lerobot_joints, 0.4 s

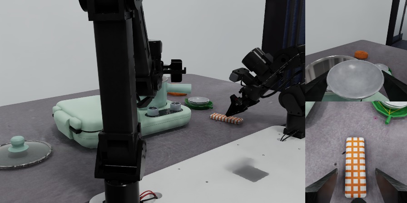R joints 14 30 11 -30 0 -1, 193 -259 35, 62 15 -77, 24 -97 1, 59. L joints -50 86 28 57 -5 1, 286 -12 193, 70 -72 -4, -72 -70 2, 77. Camera -440 593 361, 75 -61 -27, -63 -78 0
{"right_j1.pos": 13.6, "right_j2.pos": 30.5, "right_j3.pos": 11.0, "right_j4.pos": -29.9, "right_j5.pos": -0.1, "right_j6.pos": -0.7, "right_grip.pos": 67, "left_j1.pos": -49.6, "left_j2.pos": 86.2, "left_j3.pos": 28.4, "left_j4.pos": 57.3, "left_j5.pos": -4.5, "left_j6.pos": 0.9, "left_grip.pos": 88}

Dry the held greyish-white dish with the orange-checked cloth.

{"right_j1.pos": 13.9, "right_j2.pos": 33.5, "right_j3.pos": 9.3, "right_j4.pos": -24.9, "right_j5.pos": 0.0, "right_j6.pos": -0.6, "right_grip.pos": 67, "left_j1.pos": -49.6, "left_j2.pos": 86.2, "left_j3.pos": 28.4, "left_j4.pos": 57.3, "left_j5.pos": -4.5, "left_j6.pos": 0.9, "left_grip.pos": 74}
